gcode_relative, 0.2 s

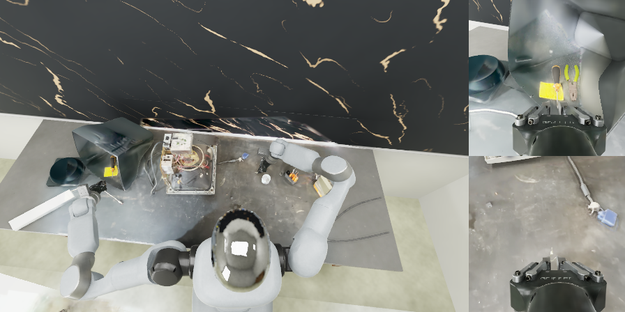R 548 -165 80, 5 25 -97, 98 -19 0, 12. L 481 744 120, 76 19 -62, 24 -97 0, 17. Camera -88 29 1347, 51 -3 -86, -3 -100 2

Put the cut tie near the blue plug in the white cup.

T1 G91 G1 X-19.6 Y-46.4 Z0.5 A-2.6 B0.7 C1.1 S0.0
T2 G91 G1 X-1.9 Y-25.4 Z16.4 A-0.1 B-0.2 C0.0 S18.4
